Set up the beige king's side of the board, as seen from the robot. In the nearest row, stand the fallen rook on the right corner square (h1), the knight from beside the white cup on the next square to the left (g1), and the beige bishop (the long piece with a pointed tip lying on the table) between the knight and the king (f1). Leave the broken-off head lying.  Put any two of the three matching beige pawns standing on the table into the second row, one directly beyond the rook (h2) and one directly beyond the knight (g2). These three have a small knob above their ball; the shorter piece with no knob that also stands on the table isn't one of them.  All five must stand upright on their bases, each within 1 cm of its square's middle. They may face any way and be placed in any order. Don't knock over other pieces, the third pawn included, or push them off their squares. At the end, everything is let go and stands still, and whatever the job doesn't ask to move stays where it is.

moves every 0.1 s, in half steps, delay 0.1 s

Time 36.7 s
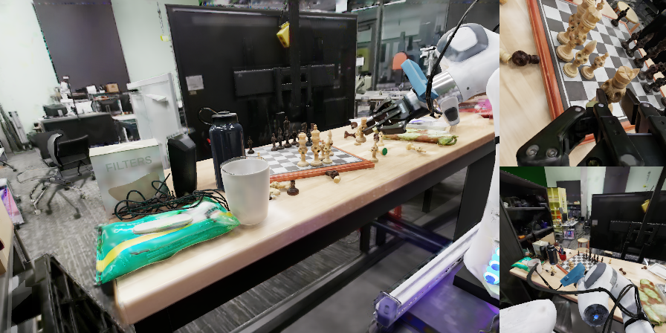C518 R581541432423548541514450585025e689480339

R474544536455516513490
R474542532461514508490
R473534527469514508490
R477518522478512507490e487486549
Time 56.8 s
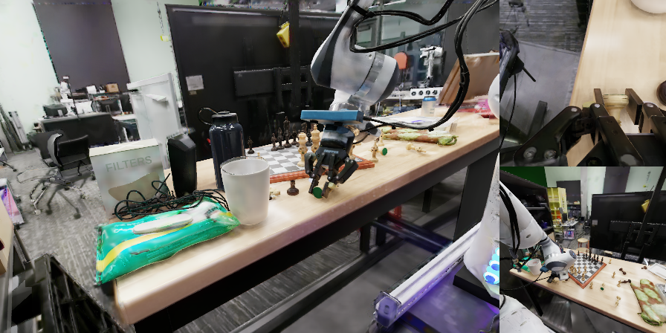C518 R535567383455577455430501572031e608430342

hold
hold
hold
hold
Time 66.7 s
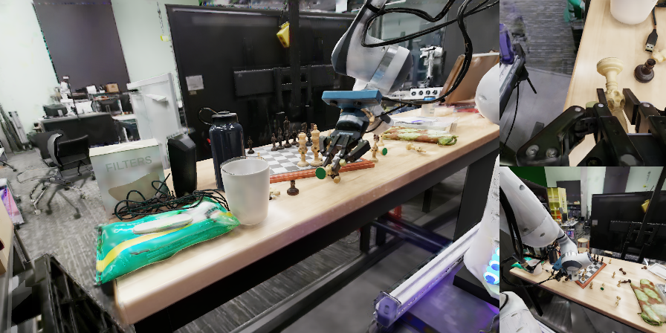C518 R545555393444564448431499573025e611430344

R539432523527478520490
R538436522536470526490
R533442521539466526490
R528452522539464526490
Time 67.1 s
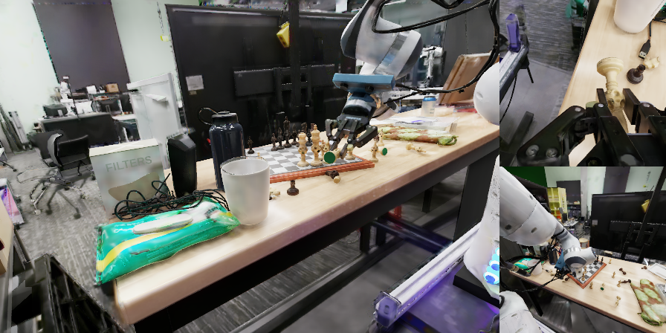C518 R550546396444566449425486565025e614430337

R524458522539460526490
R522464526539458526490
R518468529539458523490
R517474530539458523490
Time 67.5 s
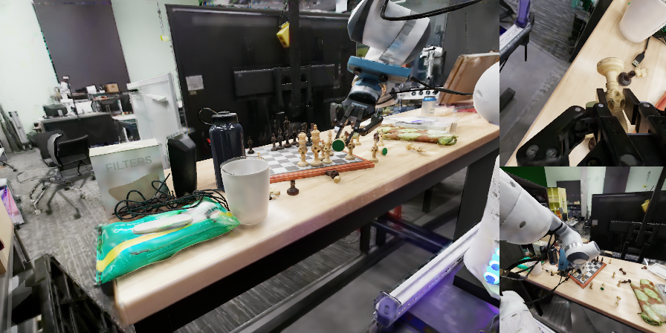C518 R554540400446569452417467546025e616431332

R513478528539458523490
R512482526538456524490
R511486525538456524490
R509488523538456524490
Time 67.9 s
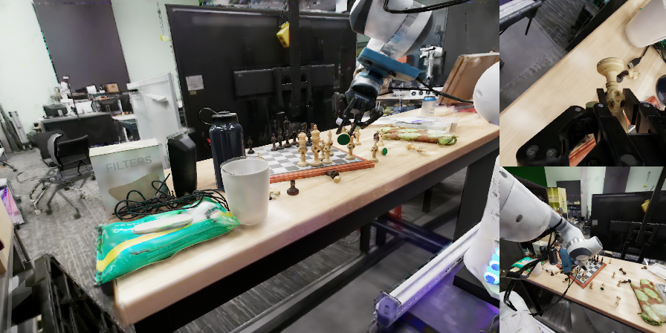C518 R557536404448572455415453522025e617431330

R508490521539456523490
R505492521539456523490
R503494520541456525490
R503496520541456525490
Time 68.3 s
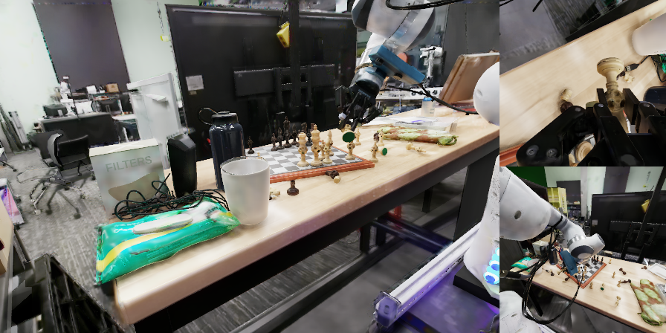C518 R559534407449575457418442496025e617431330

R502500523542456524490
R503502525544456523490
R502502526544456523490
R502502526544456523490
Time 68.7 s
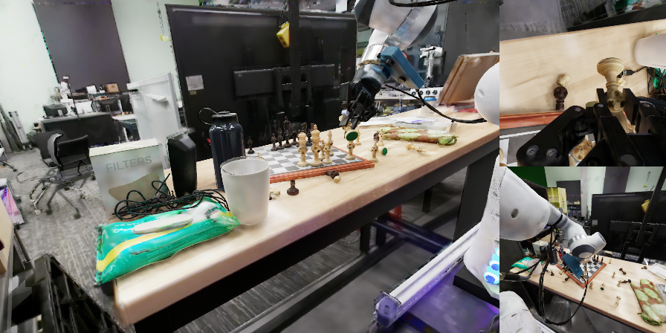C518 R561533409450577460428437470025e619431329

R502502526544458523490
R504504526542458524490
R503504525543458525490e526502501
R503506525543456525490e527502500
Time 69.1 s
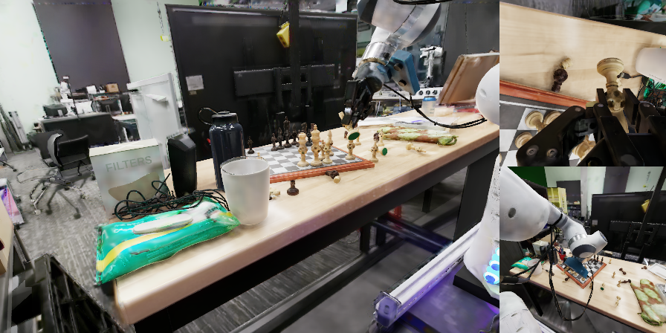C518 R562533412449578464443438446025e620431328

R504508522545456524490
R504508522545458524490
R503510520545458524490
R504512519543460525490
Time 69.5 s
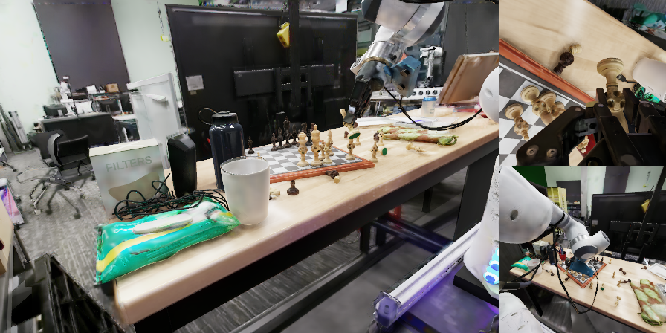C518 R564532415447578468463444425025e623432329

R506514518544460527490
R505516521544460527490
R505516524546460529490
R503518528544462530490
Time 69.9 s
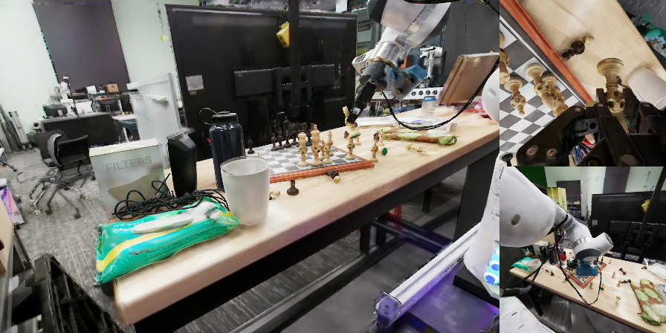C518 R566532418444577471485456411025e625432329

R501522532544462530490
R497530544544464530490
R493538555544464530490
R488548565540468528490
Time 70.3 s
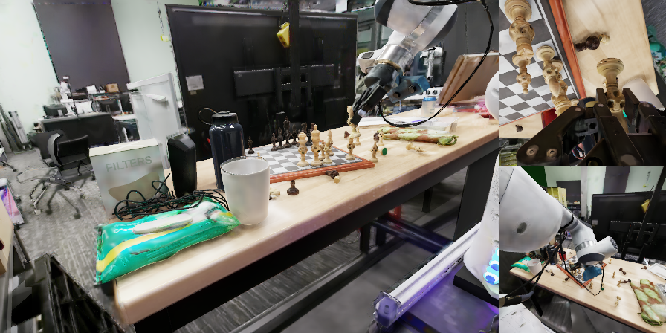C518 R568533421439575475507474404025e627432331

R485552571535474521490
R483550572529478516490
R484542563524484512490
R484538556519488509490
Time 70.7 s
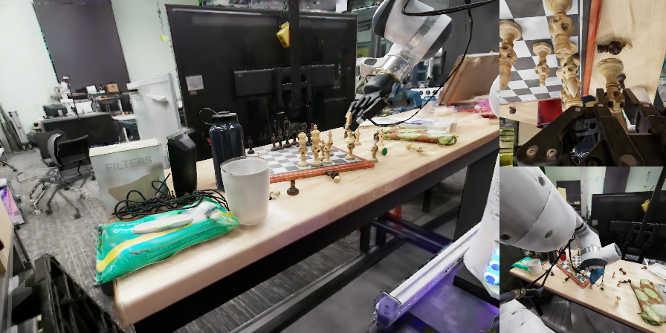C518 R568538427435572478521489403025e626431339

R485534551516492508490
R486532545515494507490
R487530539512496506490
R487530537512496506490
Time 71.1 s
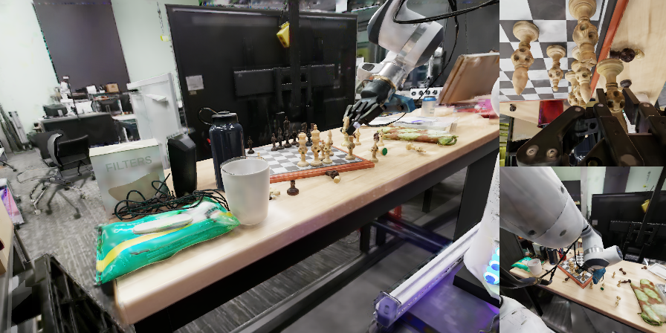C518 R568542431434572478526494404025e623430345

R487530537512496506490
R487530537514496505490
R488528534511498505490
R487522529510498503490
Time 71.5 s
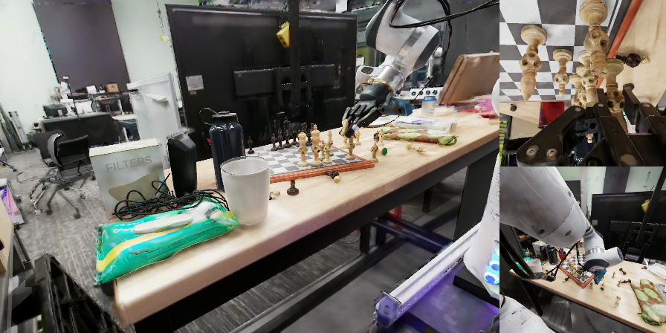C518 R568544433434572478528496404025e621430349

R487518527510500503490
R488516524510500503490
R488514521508500504490
R488514521508500504490
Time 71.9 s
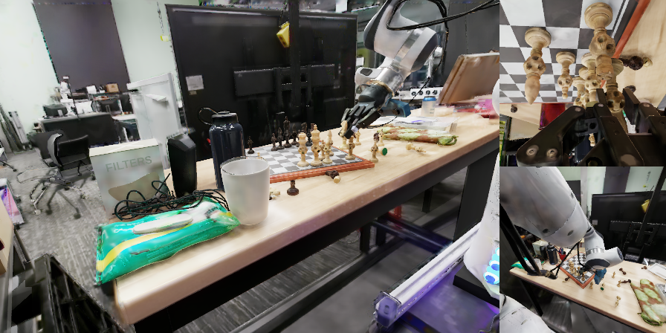C518 R568545435434572478528497404025e620430351

R490514517507500502490
R494512512
R496506505
hold
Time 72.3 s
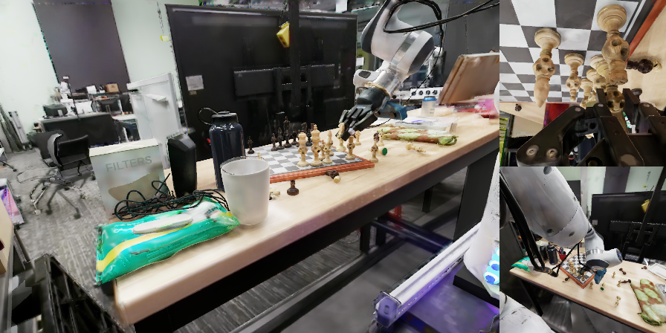C518 R566547437433572480528500404025e619430352

hold
R502496499
R500496497
R500496497
R500496497
R500496497
R500496497
R500496497
R500496497
R500496497
R500498497
R500498497
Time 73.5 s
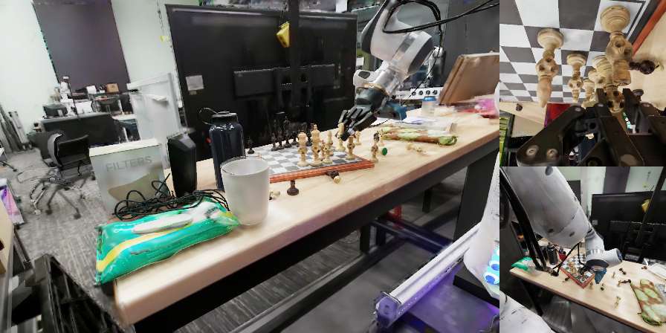C518 R566547437433572481528500404025e619430353

R499500496
R501500494
R501500494
R501502494
R501514494
R501526494
R500526497
R501530502
R500534507
